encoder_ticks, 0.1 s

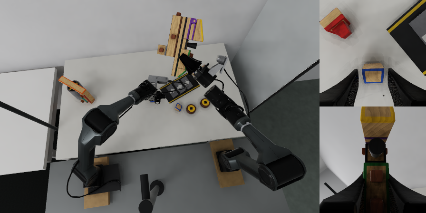R joints 13 72 -37 -31 -54 78, 327 -117 398, 69 67 28, 60 -30 -74, 31. L joints -47 121 -88 13 46 -38, 357 12 33, 25 -6 -97, -24 -97 0, 48. Camera -46 -5 908, 37 -2 -93, -9 -100 -2
2191,2871,1627,1695,1438,2933,31,1516,3430,1043,2197,2574,1615,48

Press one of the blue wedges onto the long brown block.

2191,2871,1627,1695,1438,2933,0,1518,3441,1042,2198,2569,1603,49
